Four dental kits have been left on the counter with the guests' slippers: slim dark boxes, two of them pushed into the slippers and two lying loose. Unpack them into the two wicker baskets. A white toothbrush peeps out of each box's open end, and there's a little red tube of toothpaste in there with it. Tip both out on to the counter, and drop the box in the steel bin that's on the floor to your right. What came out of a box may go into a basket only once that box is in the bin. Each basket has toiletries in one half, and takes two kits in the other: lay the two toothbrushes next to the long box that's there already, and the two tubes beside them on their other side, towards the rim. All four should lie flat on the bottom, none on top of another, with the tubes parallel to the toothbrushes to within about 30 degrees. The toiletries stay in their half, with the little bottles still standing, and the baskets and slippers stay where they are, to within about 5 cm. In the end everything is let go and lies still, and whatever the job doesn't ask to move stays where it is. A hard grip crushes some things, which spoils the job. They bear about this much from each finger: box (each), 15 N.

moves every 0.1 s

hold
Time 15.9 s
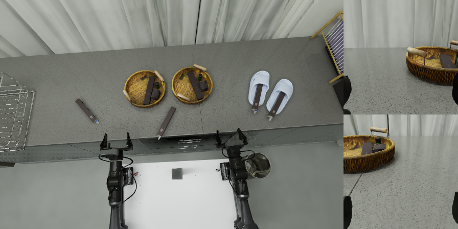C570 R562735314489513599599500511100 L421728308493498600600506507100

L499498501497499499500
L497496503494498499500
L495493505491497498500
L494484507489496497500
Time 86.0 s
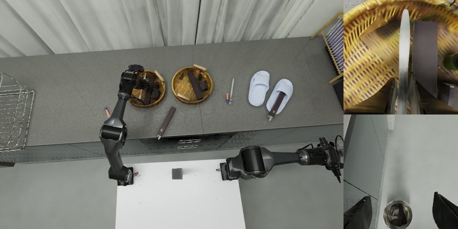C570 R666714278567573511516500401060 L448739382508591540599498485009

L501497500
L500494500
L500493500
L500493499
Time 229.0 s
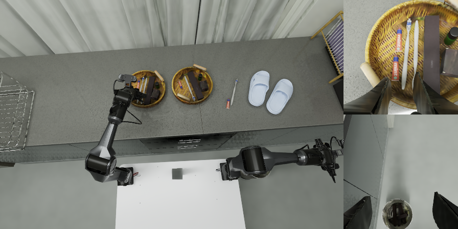C570 R666720278567574511516499401060 L442716360497581559599512489021

L512492500509505491500
L512493501509505491500
L512493501508505491500
L513493501508504491500
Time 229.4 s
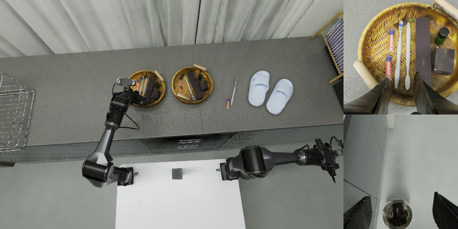C570 R666720278567574511516499401060 L443716357504578562599506486021

L513493502508504491500
L511493505508503492500
L510493507506502494500
L509493509505501496500
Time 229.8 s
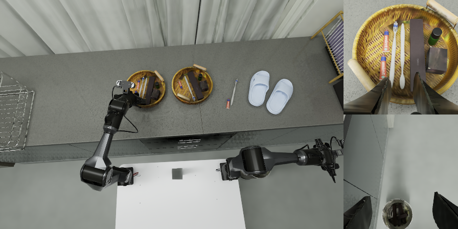C570 R666720278567574511516499401060 L444716356508576565599503485021

L508493510505501496500
L507493510505501496500
L507493510505501496500
L507495508504501497500
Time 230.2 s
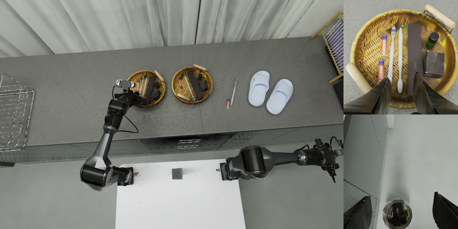C570 R666720278567574511516499401060 L445715357510574567599501484021

L505497505
L503499503
L501500502
hold
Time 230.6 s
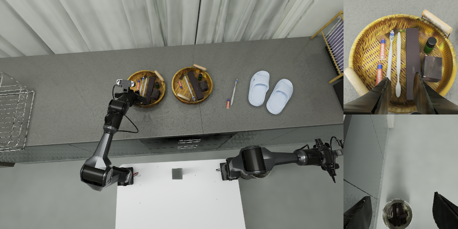C570 R666720278567574511516499401060 L446714358511572568599500484021

hold
hold
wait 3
R501500503
R501501513500497501500
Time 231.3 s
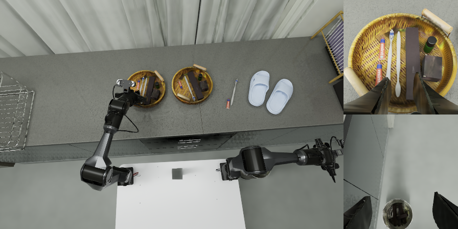C570 R666720279567574511517500401060 L446714358511573568599500484021

R501503529500493502500
R500506546500489503500
R496509562500485505500
R490510575499482506500
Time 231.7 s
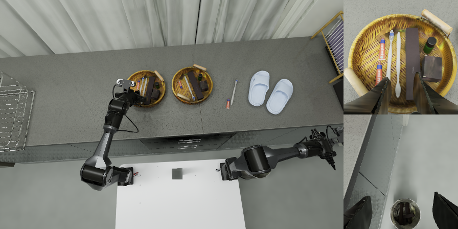C570 R665721295562576520530500405060 L446714358511573568599500484021

R482512586498479507500
R473513594498477508500
R462514599497475508500
R450515601496474508500
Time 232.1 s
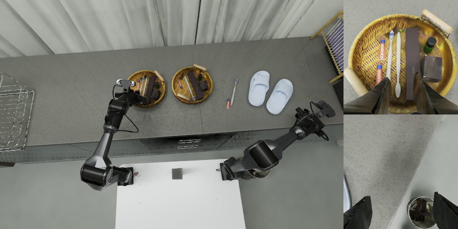C570 R655726327549581534556501417060 L446714358511573568599500484021

R438516599495474508500
R428516594494474507500
R419516586493475506500
R412515576493475505500
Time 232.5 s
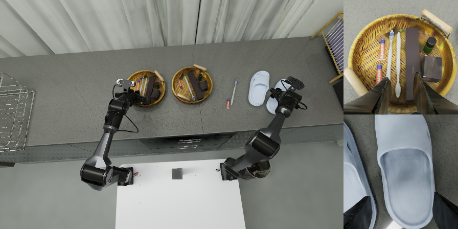C570 R631732359530586541578502438060 L446714358511573568599500484021

R409514564493477504500
R410513552493478503500
R415511540493481502500
R423509529493483501500
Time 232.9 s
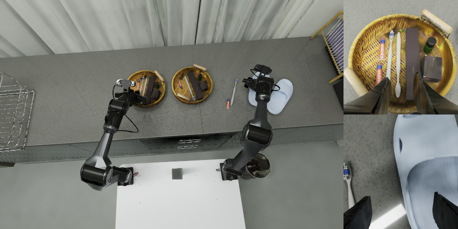C570 R600737378516589542592502460060 L446714358511573568599500484021

R435506519494487500500
R451504510495490500500
R470501502497494499500
R487498497498497499500
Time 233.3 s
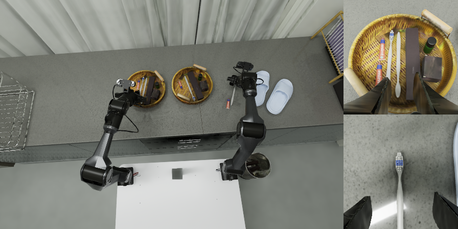C570 R584740383511591540596501472060 L446714358511573568599500484021

R497496494
R501495493
R502495493
R502495493
R502495493
R501495494
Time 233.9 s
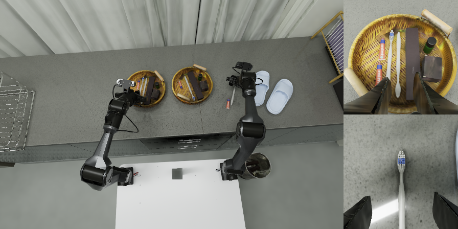C570 R583740382511591539596500472060 L446714358511573568599500484021

R501495495
R500496497
R500498498
hold
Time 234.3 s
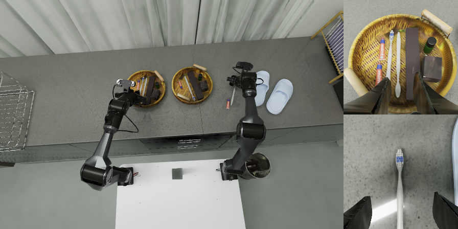C570 R584739382512591539596500472060 L446714358511573568599500484021

hold
hold
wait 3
R500511501500501500472
R499520502500501500472
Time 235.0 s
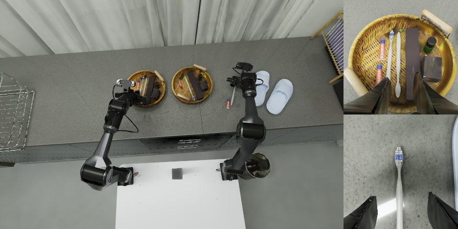C570 R584740381512592538596500471042 L446714358511573568599500484021

R498526503500500500484
R498525506
R499523506
R499517506
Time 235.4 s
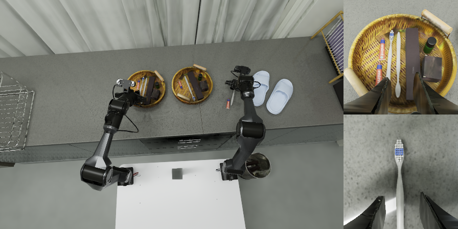C570 R583747381512592538596499471033 L446714358511573568599500484021

R499515505
R499513505
R499513505
R500513505
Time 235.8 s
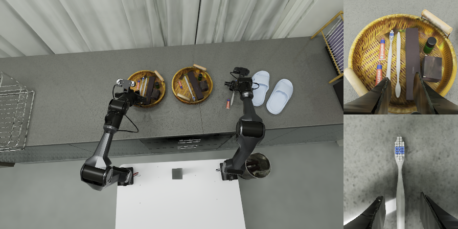C570 R583750381512592538596499471033 L446714358511573568599500484021

R500513504
R499513504
R499511504
R499508504
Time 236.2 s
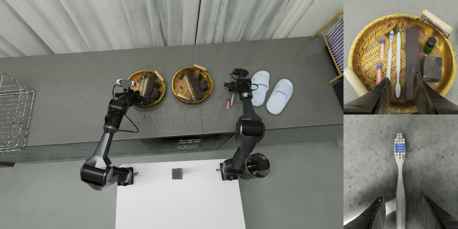C570 R583753381512592538596499471033 L446714358511573568599500484021

R500505504
R500504504
R499503504
R499503504
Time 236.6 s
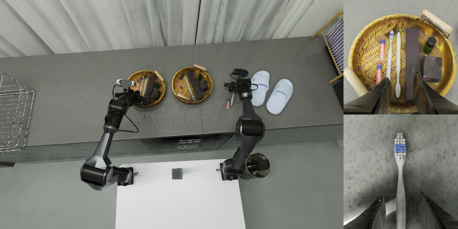C570 R583754381512592538596499471033 L446714358511573568599500484021

R500503503
R500501502
hold
hold
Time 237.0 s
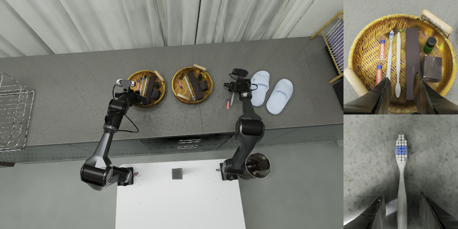C570 R583754382512592538596500471033 L446714358511573568599500484021

hold
R500500500500500500473
R500500500500500500473
R500500500500500500485
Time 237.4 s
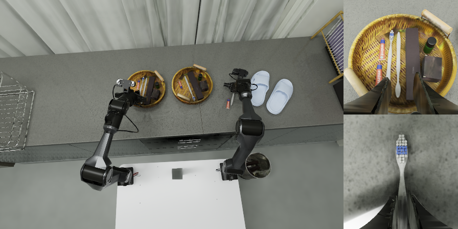C570 R583754382512592538596500471009 L446714358511573568599500484021

hold
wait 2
R496483500
R492465500500499500500
R484447500500497500500
